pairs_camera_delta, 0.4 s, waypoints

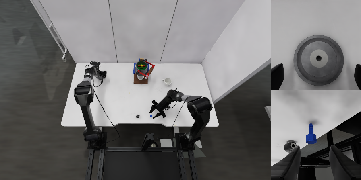R 130 182 1023, -55 67 49, 51 74 -44, 40. L -310 -138 1193, 3 -3 100, 100 6 -2, 99. Camera 1043, 1 -47 -88

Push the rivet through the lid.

R: position x=-4 y=+1 z=+2 rotation rx=+6.3 ry=+7.0 rz=-3.5 grip=-6 | L: position x=+0 y=+0 z=+0 grip=+1
